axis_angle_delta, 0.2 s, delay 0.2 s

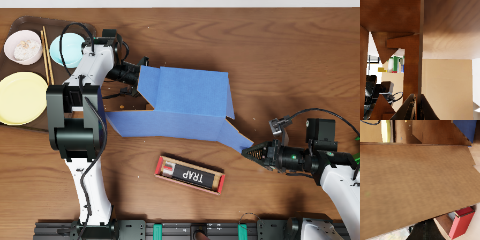R 199 -117 127, 22 86 -46, -3 -46 -89, 0. L 402 95 116, -7 -87 -48, 100 -9 1, 3. Camera 18 52 908, 33 1 -94, 0 -100 -1

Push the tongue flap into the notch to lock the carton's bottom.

right position: 5.2 -1.3 -0.5; rotation: 0.18 0.91 -0.37 6.6
left position: 0.0 0.5 -2.3; rotation: 0.95 0.24 -0.20 5.2; gripper: 0.0
